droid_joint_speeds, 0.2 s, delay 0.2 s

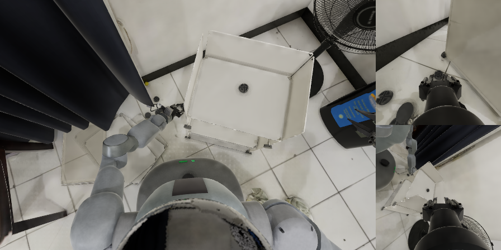R joints -128 40 144 112 46 15 -85, 257 -431 776, 74 51 -45, 56 -9 82, 30. L joints 20 -76 66 -32 -65 -7 6, 574 23 13, 56 -48 -68, -65 -76 0, 41. Camera 136 5 1243, 24 -1 -97, -4 -100 0

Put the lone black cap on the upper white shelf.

[0.00, 0.00, 0.00, 0.00, 0.00, 0.00, 0.00, 0.69, -0.02, 0.02, 0.01, -0.03, 0.01, 0.02, 0.01, 0.71]
